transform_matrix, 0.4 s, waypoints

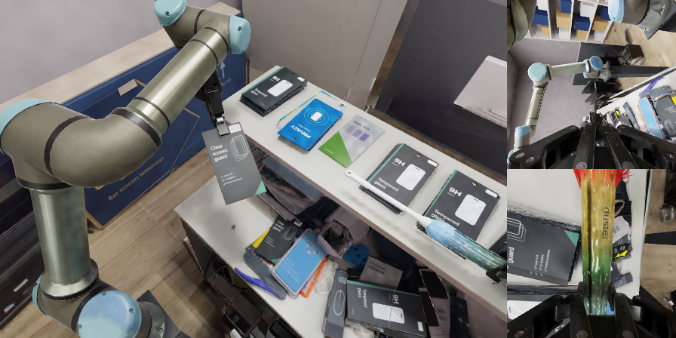R 569 -200 398, 0 6 -100, -100 -2 0, 36. L 446 395 401, -40 -87 -28, 12 26 -96, 3. Camera 151 -1 913, 42 41 -81, 70 -71 0
right matrix: 0.018 -1.000 -0.002 0.569 -0.998 -0.018 0.059 -0.200 -0.059 0.001 -0.998 0.398; gripper: 0.036
left matrix: -0.907 0.121 -0.404 0.446 0.422 0.257 -0.870 0.395 -0.001 -0.959 -0.284 0.401; gripper: 0.003

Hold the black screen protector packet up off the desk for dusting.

right matrix: 0.032 -0.999 -0.005 0.570 -0.998 -0.032 0.059 -0.205 -0.059 0.003 -0.998 0.374; gripper: 0.000
left matrix: -0.879 0.152 -0.452 0.453 0.477 0.283 -0.832 0.394 0.001 -0.947 -0.322 0.415; gripper: 0.000
